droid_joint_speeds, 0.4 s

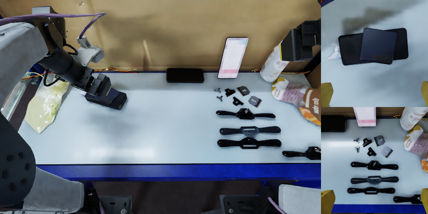R joints -12 77 99 -84 -6 -12, 273 -274 305, 47 1 -88, 1 -100 0, 94. L joints 10 89 72 -56 11 33, 336 258 136, 31 -14 -94, -42 -91 -1, 94. Camera -20 46 562, 54 -1 -84, -1 -100 0

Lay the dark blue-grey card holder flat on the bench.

[0.00, 0.00, 0.00, 0.00, 0.00, 0.00, 0.00, -0.03, 0.16, -0.03, 0.13, 0.01, 0.14, 0.00]
